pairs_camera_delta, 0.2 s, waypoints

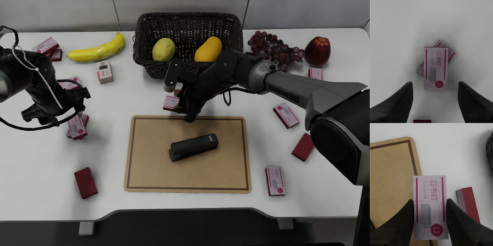R -13 -51 729, -51 26 82, 21 -88 41, 36. L -281 -17 693, -5 34 94, 90 -39 19, 49. Camera 699, -1 -45 -89

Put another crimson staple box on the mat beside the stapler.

R: position x=-43 y=+33 z=-4 rotation rx=-1.4 ry=-3.1 rz=-9.4 grip=-11 | L: position x=+0 y=+0 z=+0 grip=+1
